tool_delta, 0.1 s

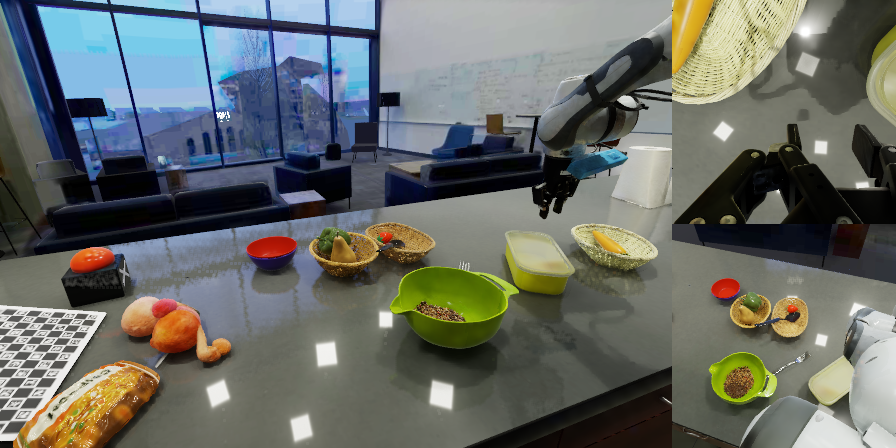R 581 299 850, 11 98 17, -94 16 -30, 44. Camera 416, -1 35 94, 100 4 0

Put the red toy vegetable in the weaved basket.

R418582505497493460499
